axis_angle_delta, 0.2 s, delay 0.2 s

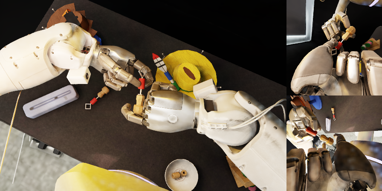R 340 94 347, 12 61 -78, 29 -78 -56, 47, tips -47 -66 197, -45 -123 201, -22 -78 100, -2 -81 93, 16 -87 81. L 390 112 364, -44 -84 31, 41 -50 -77, 12, tips -40 84 187, -39 110 193, -20 79 100, 0 81 94, 18 85 83. Camera 246 37 955, 20 10 -98, 45 -90 0

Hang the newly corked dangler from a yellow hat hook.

right position: -0.9 -1.3 1.0; rotation: -0.59 0.20 0.78 0.2; gripper: 4.9; middle: 0.0 0.0 0.0; ring: 0.0 0.0 0.0
left position: 0.1 0.0 -1.7; rotation: 0.60 -0.63 0.49 5.2; gripper: 0.0; thumb: 0.0 0.0 0.0; index: 0.0 0.0 0.0
